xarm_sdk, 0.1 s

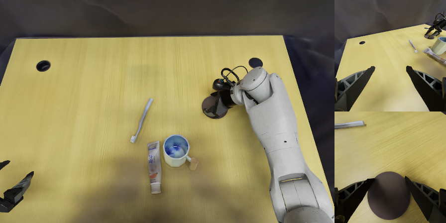R 536 -161 12, 26 43 -86, 85 -52 0, 82. L 258 406 176, 76 -30 -58, -39 -92 -3, 82. Camera 107 7 818, 44 -1 -90, -2 -100 0
right.set_servo_cartesian([536.3, -161.0, 11.6, -180.0, -30.4, 58.4])
right.set_gripper_position(850)
left.set_servo_cartesian([257.7, 406.5, 176.0, -176.9, -54.6, -25.3])
left.set_gripper_position(850)

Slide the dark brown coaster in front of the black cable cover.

right.set_servo_cartesian([536.1, -176.9, 11.8, -180.2, -30.0, 58.6])
